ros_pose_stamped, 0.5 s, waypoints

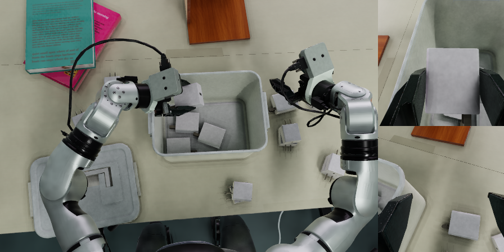R 403 -226 152, 65 39 -65, 40 -90 -14, 75. L 360 -6 162, 15 -84 -53, -99 -13 -6, 48. Camera 78 7 918, 28 -1 -96, -5 -100 0
right_pose: {position: {x: 0.4027, y: -0.2263, z: 0.1525}, orientation: {x: -0.894, y: -0.159, z: -0.391, w: 0.150}}
right_gripper: {position: 0.0753}
left_pose: {position: {x: 0.3602, y: -0.0063, z: 0.1622}, orientation: {x: 0.647, y: -0.587, z: 0.384, w: 0.299}}
left_gripper: {position: 0.0475}

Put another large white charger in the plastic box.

right_pose: {position: {x: 0.3994, y: -0.2497, z: 0.0998}, orientation: {x: -0.934, y: -0.140, z: -0.320, w: 0.077}}
right_gripper: {position: 0.0813}
left_pose: {position: {x: 0.3527, y: -0.0626, z: 0.1302}, orientation: {x: 0.652, y: -0.587, z: 0.386, w: 0.287}}
left_gripper: {position: 0.0344}
